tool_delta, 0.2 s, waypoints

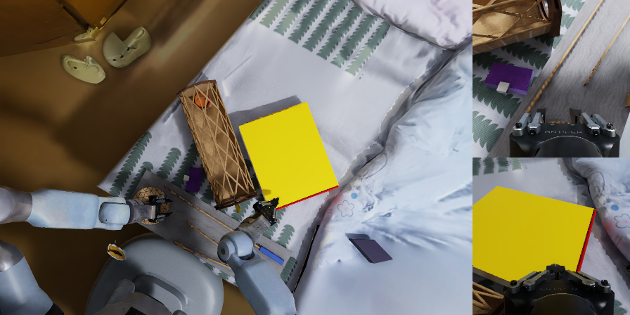R 147 1334 -75, 50 75 44, 66 -1 -75, 1. L -237 1388 -108, 42 91 -1, -2 0 -100, 39. Camera 1460, 0 100 5, 100 0 0

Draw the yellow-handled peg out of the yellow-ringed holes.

R497494471511498487505 L499500499500500500502
